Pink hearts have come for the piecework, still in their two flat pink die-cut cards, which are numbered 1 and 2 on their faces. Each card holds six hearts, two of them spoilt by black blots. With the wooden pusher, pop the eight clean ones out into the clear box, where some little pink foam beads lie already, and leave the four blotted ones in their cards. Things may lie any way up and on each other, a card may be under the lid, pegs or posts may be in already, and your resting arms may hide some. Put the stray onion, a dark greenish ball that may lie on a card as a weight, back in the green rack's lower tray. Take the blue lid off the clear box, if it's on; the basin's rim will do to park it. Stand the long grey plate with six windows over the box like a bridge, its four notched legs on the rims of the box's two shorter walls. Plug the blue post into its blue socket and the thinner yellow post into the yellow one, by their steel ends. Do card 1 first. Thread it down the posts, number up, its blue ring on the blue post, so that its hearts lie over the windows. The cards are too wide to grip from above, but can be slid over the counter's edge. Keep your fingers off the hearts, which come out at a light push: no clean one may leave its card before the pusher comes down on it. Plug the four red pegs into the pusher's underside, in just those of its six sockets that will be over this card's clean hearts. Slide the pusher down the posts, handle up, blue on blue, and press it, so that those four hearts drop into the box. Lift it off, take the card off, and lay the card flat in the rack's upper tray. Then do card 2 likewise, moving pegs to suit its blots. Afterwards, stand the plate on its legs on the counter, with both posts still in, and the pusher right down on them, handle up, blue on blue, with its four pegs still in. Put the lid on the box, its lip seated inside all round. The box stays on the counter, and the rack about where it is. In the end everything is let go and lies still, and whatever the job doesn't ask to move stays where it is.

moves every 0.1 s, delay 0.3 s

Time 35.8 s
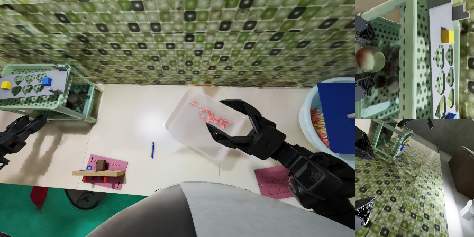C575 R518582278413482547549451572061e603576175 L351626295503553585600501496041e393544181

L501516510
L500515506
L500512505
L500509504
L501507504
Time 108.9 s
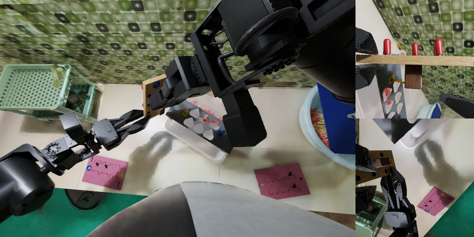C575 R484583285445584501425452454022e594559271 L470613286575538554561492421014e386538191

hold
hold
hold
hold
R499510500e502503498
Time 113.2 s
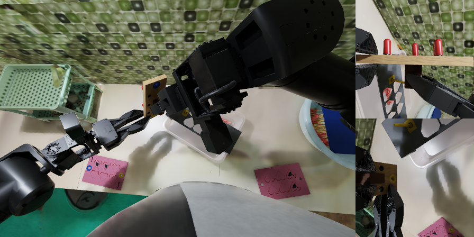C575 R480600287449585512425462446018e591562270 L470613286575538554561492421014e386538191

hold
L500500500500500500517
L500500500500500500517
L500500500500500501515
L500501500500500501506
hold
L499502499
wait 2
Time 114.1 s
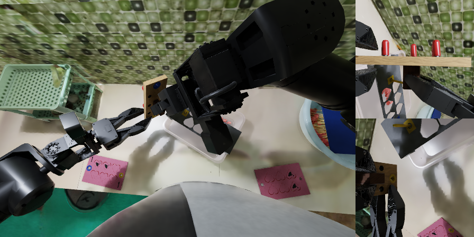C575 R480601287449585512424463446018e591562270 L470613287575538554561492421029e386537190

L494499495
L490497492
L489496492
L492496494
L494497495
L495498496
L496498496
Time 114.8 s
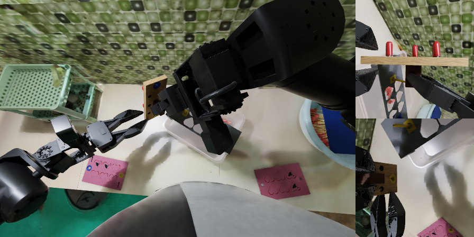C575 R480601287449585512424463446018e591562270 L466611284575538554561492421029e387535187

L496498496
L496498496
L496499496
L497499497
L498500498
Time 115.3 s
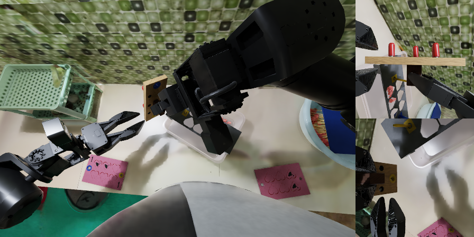C575 R480600287449585512424463446018e591562270 L464610282575538554561492421029e388533184

hold
hold
hold
hold
hold
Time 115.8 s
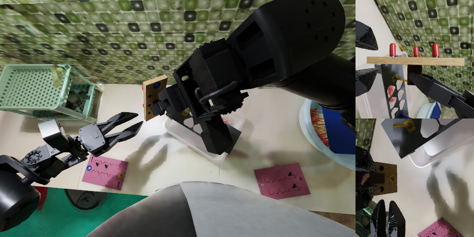C575 R480600287449585512424463446018e591564269 L463610282575538554561492421029e388533183

R498498498496502502490e500502498
R495492494486508506490e501511491
R494485493474517511490e504521481
R498481496464524515490e507529470
R506481499457528515490e510532462
R514484501453528515490e510531457
R519488502454525514490e510528455 L499502501
R525496505458522510490e509522458
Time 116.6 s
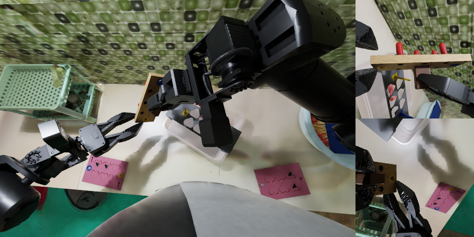C575 R479592284434574490426433499018e593572259 L464609281575538554560492421030e388532183

R523500504467517507490e507516466
R516503503480510504490e505509478
R507502501492504502490e502503491
R502501501
hold
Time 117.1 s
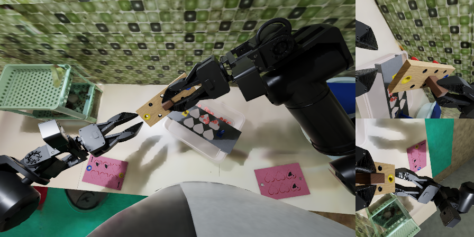C575 R488588285417549475447442562018e597582243 L463610281575538554561493421030e388533183

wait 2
R500499500496502502490e500502496
R498494499485507507490e497507485
R497491500471513513490e493514471
R500491501460517518490e489518458
R507497504452519520490e487517448
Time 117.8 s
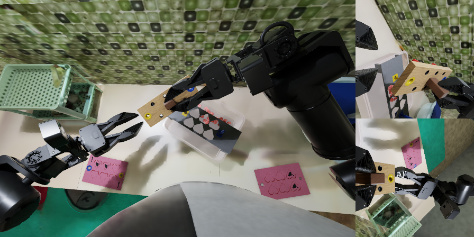C575 R489587285413541474454449573018e596585236 L463610281575538554561492421030e388533183

R515508505449520519490e487514442
R520517502450518516490e487509441
R522521496455514514490e488504447
R519518494465510511490e491500457
R512513494479506507490e494499473
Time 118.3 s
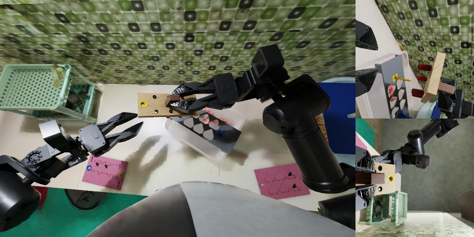C575 R493587287401494492491518598018e592591216 L463610281575538554561492421030e388533183

R505505497493503503490e497499488
hold
hold
hold
hold
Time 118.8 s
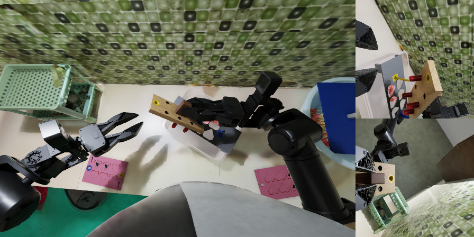C575 R498592285402483506496549587018e589591201 L463610281575538554561492421030e389534183

L502499498500500497500e503506497
L509496493502502491500e511519488
L521491487505504484500e523536479
L535487483508505479500e532549477
L548483481510507476500e538555483
L550482483510508478500e536550492
L536486489507506486500e525534498
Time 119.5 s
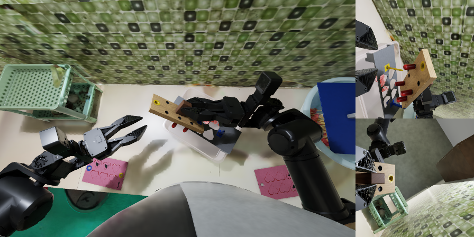C575 R498592285402482506497549587018e589591201 L472606276584519551553487416030e395544178

L516493496503503494500e511514500
L503498500
hold
hold
hold
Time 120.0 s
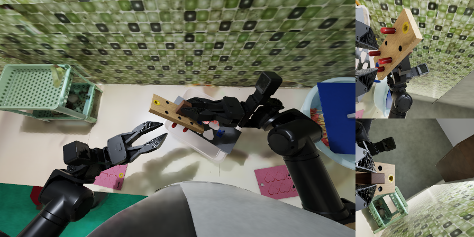C575 R498592285402482506497549587018e589591201 L486601271590496543542486411030e406560175

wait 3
L507498503
L512498506499500499500
L513496506
L511497505500500498500
L509498504
L507499503
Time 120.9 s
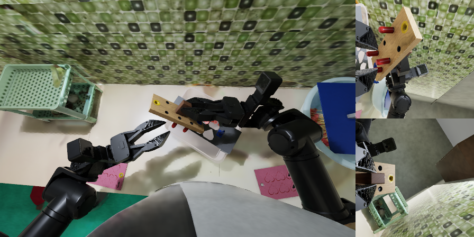C575 R498592285402482506497549587018e589591201 L489601273590495543542484411030e407561176

L505500503
L505499502500500499500
L505499502
L505499503
L504500503
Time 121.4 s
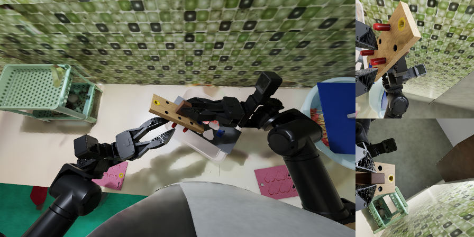C575 R498592285402482506496549587018e589591201 L493600274590493543542483411030e408563177

L503499501500500500470
L501499500499500500470
L501499500500500500479
L500499500500500500489
L500500500500500500489
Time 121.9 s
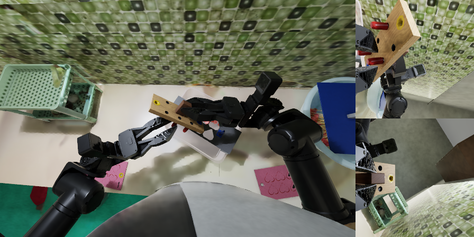C575 R498592285402483506497549587018e589591201 L494600275590493543542482411012e409564177

L500500500500500500489
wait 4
L498502499
L495505497
L490510495
L486513494
L475497503
L465481512
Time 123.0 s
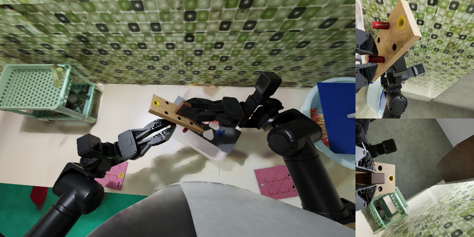C575 R498592285402482506496549587018e589591201 L493601274590492543541483411012e408563177

L478484509
L494495502
hold
hold
hold
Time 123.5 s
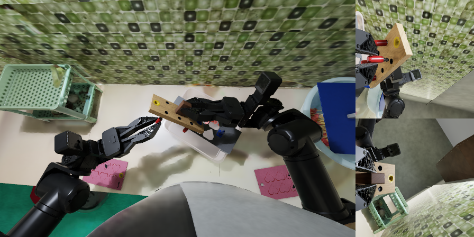C575 R498592285402482506496549587018e589591201 L483598276590493544542482411012e404560178

L502499500501499500490
L504499501501498499490
L505498501
L504498501
L503497501
L503497502
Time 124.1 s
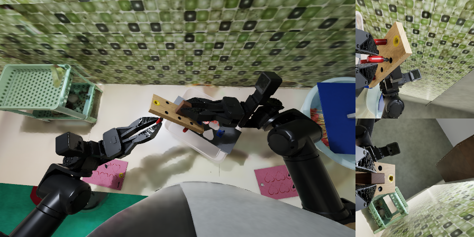C575 R498592285402482506496549587018e589591201 L484597276589492545543482411012e405560177

L503497502
L503497502
L504496502
L504495502
R498501498 L504494502
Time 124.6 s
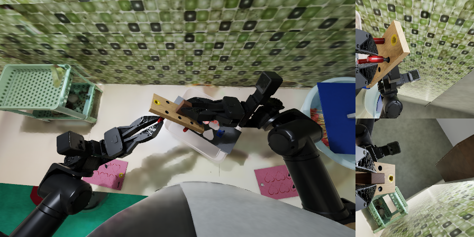C575 R499592285402482506497549587018e589591201 L485596277589492545544482412012e405560177

R497501498 L505493502
R497501497 L505493501
R497501496 L506492501
R496502496 L500500500500500500490
R496502495 L500500500
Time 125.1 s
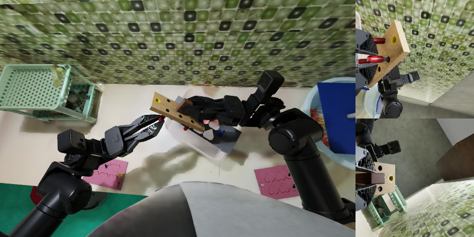C575 R499591286402482507498548588018e589591201 L485596278589493546544482412012e405560178

R496502495
R496501495 L501498500
R496501495 L501498501
R496501495 L499501499
R496501495 L497503497
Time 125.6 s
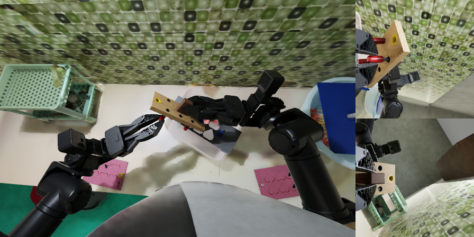C575 R499592286402483507498548587018e589591201 L485596278589493546544481412012e405560178

R497500496 L496504497
R498500498 L496505498
L496505498
L497505498
L497505498
L497504498
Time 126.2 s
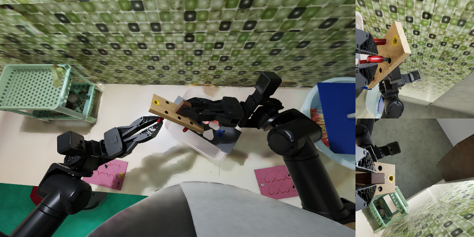C575 R498592285402483506497549587018e589591201 L484598277589493546544482412012e405560177

L498502499
hold
hold
hold
L501498500
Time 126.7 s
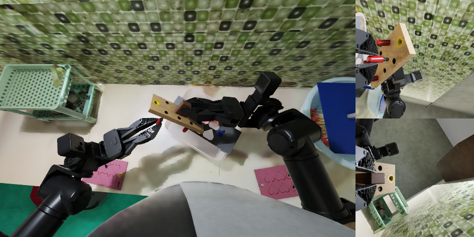C575 R498592285402482506496549587018e589591201 L483599276589493546544482412012e405560177

L503496500501500499490
L503495501
L503495501501499499490
L504495502
L504496502
L503497502
L503496502
L504495502
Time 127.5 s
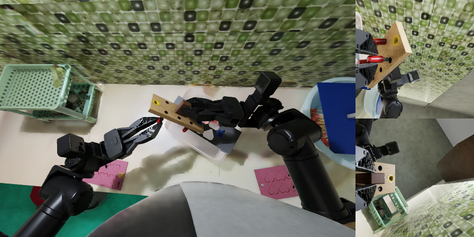C575 R498592285402482506496549587018e589591201 L484597277588491547545482412012e406561176

L504496502
L503496502
L504495502
R499500498 L504495502
L503496502
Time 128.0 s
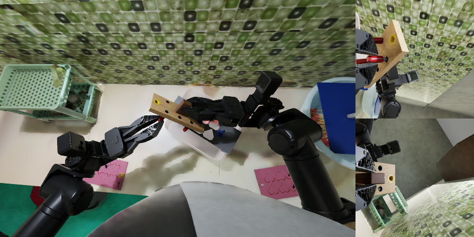C575 R498592286402483506497549587018e589591201 L485596277588491547545482412012e406560177

L504496502
L504496502
L502497501
R499500498 L502498501
R499500498 L502498501
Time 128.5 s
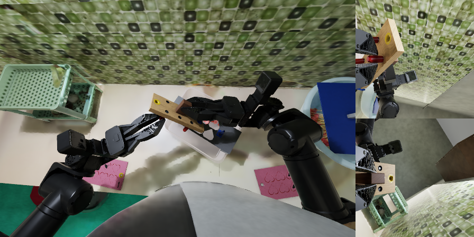C575 R498592286402483506497549587018e589591202 L486594278588491547545481413012e405560177

R499500498 L502498501
R498500498 L502498500
R498500498 L502498500
R498500498 L502498500
R498500498 L502498500
R498500498 L501499500
R498500498 L500500500500500500490
R498500498 L500500500500500500514
R499500498 L501500500500500500512
R499500498 L501500500500500500510
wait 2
R502500501
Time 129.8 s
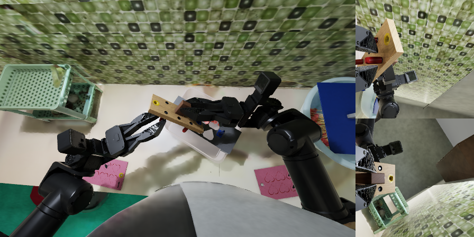C575 R498592285402482506496549587018e589591201 L486594278588491547545482412022e405560177

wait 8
L491509493
L482518485
L485518489
L503515491
L516513490
L518513489500500500500
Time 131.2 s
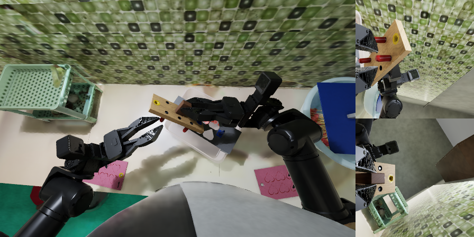C575 R498592285402482506496549587018e589591201 L483598275588491546544482412023e407561176

L515510492501500501505
L512508494500500501505
L509507495
L507506496
L506505497
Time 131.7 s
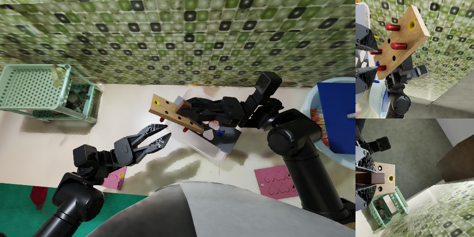C575 R498592285402482506496549587018e589591201 L490604270588492546544483412026e411564174

L505504498
L504504498
L504503498
L504503498
L503503498
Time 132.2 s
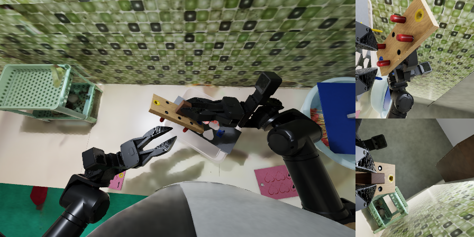C575 R498592285402482506496549587018e589591201 L494606269588492546544483412027e414565173

L502503498
L501502499
hold
hold
hold
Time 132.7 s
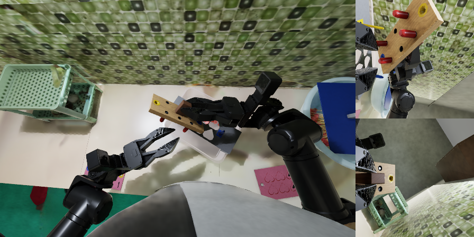C575 R498592285402482506496549587018e589591201 L495607268588492546544483412027e415566173

L506500503501500500500
L511498506
L512497507
L511496505500501499500
L509497504
L507497503
L506497503
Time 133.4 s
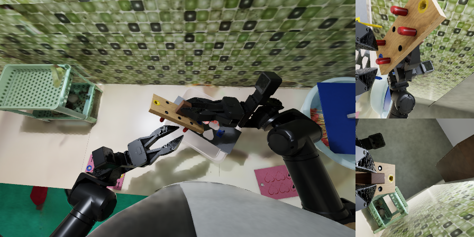C575 R498592285402482506496549587018e589591201 L499607270588492546544484412027e416568173

L505498503500500499500
L505498503
L505499502
L504499502
L502498501500500499473
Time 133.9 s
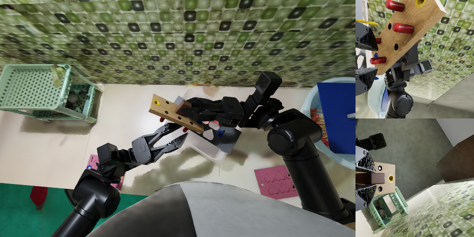C575 R498592285402482506496549587018e589591201 L502606272588491546544483412027e417570175

L501498500501500499473
L500499500500500500481
L500500500500500500489
L500500500500500500489
L500500500500500500489
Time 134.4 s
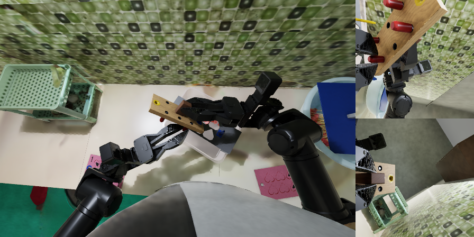C575 R498592285402482506497549587018e589591201 L503606272588490546544483412012e418570175

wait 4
L498502498
L496504497
L495506496
L494507496
L486508505
L480508513
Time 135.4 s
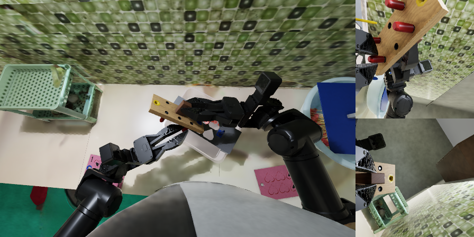C575 R498592285402482506496549587018e589591201 L503607271588490546544483412012e418571175

L482506515
L487503513
L490500512
L492499512
L494499510
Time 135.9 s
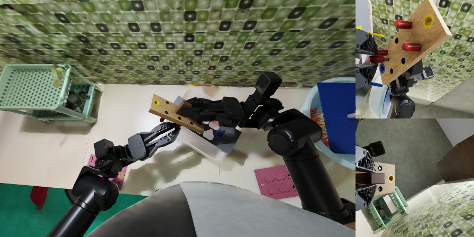C575 R498592285402482506496549587018e589591201 L496610276588490546544482412012e417572178

L494500507
L495500506
L496500505
L496499505
L496500505
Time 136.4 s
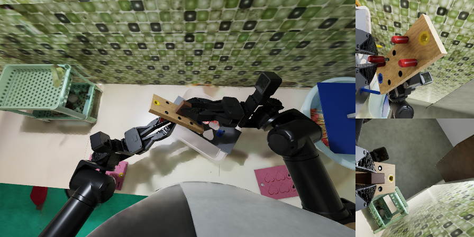C575 R498592285402482506496549587018e589591201 L493609280588490546544483412012e415573181

L496500505
L497500504
L498500502
hold
hold
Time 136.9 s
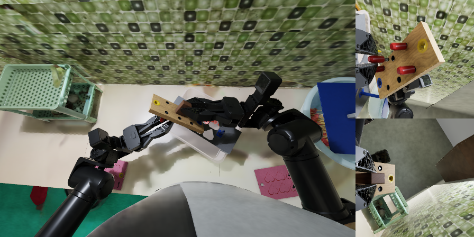C575 R498592285402482506496549587018e589591201 L492609282588490546544483412012e414573182

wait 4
L501498501
L502496501
L503495502
L503496502
L503496502
L503496502
L503496502
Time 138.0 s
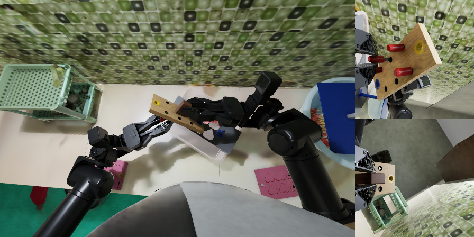C575 R498592285402482506496549587018e589591201 L492608283588491546544483412012e414573182

L504496502
L503497501
L503496502
L504495502
L503496502
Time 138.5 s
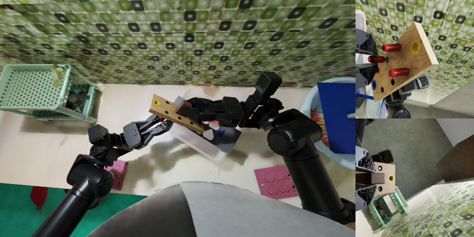C575 R498592285402482506497549587018e589591201 L493607284588491546544483412012e414573183

L503496502
L504495502
L504495502
L503496501
L502497501
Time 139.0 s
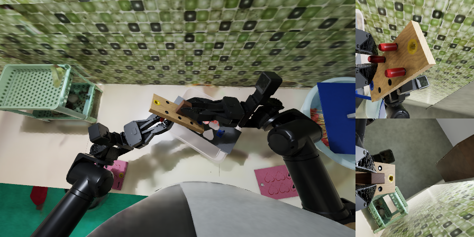C575 R498592285402482506497549587018e589591201 L494606284588491546544482412012e414573183

L502497501
L502497501
L501497501
L501497501
L502497501
L502497501
L501497501
L501499500
L500500500
L500500500500500500514
L500500501500500500512
L500499501500500500510
hold
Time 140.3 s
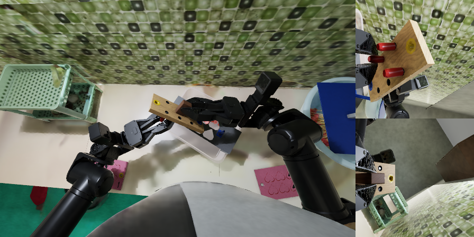C575 R498592285402483506497549587018e589591201 L494606284589491546544483412013e413573183

hold
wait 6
L489507492499499500494
L477513485499499501494
L480515487499499502495
L478497489495497505500
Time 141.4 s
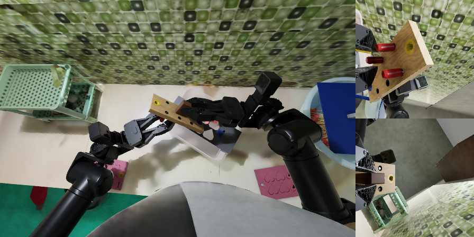C575 R498592285402483506497549587018e589591201 L493605284588490546544483412022e412571182

L473480486492494508500
L470472482492494509500
L470472481491494509500
L482483488494497506500
L495494495498500503500
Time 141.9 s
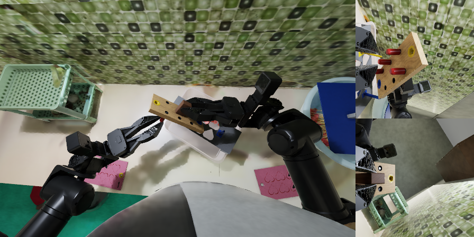C575 R498592285402482506497549587018e589591201 L479602277584503554553479418017e406558175

hold
hold
hold
hold
L497505500500500501500e503501498
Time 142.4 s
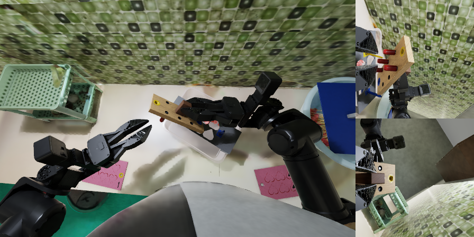C575 R498592285402482506497549587018e589591201 L475598274582511555556477421017e403544169

L489517500498498506500e508502493
L474534501494496513500e515502486
L457547500490493518500e521502480
L438555496487490522500e527502477
L420559487484486524500e532501475
L403557475481482525500e536500475
L393551459478478524500e538499476
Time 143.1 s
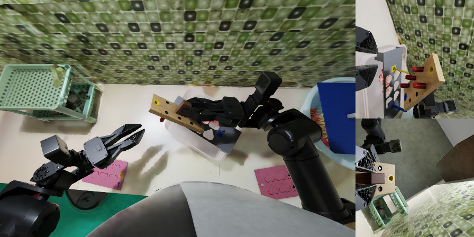C575 R498592285402482506497549587018e589591201 L459618273571539558568482429017e410545163

L393541444478476522500e538498479
L402528434479476519500e536497483
L418516432481478515500e531498487
L440507442486482510500e524498491
L465502464492489506500e515499495
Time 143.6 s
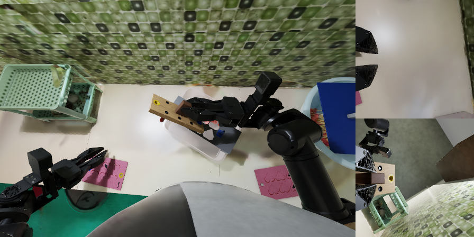C575 R498592285402482506497549587018e589591201 L408643249525582551593494465017e427545153

L486501485497496502500e506500498
L498500497
hold
hold
hold
